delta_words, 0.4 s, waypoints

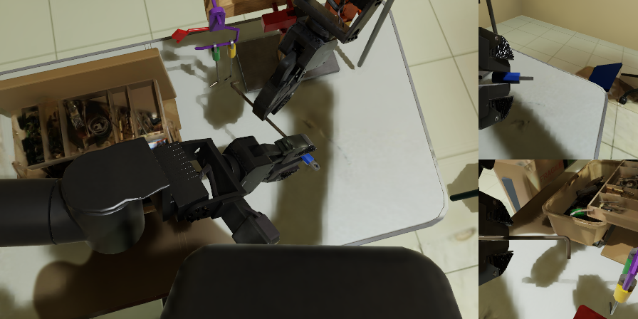R 47 599 233, -44 77 -47, 58 64 51, 6. L 105 599 151, 74 60 29, -44 77 -47, 15. Camera 780, 0 97 23, 100 0 0

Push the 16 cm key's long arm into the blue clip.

R right 1 near 1 tipaway 0 close 6 L right 2 up 2 away 2 tipaway 0 close 15
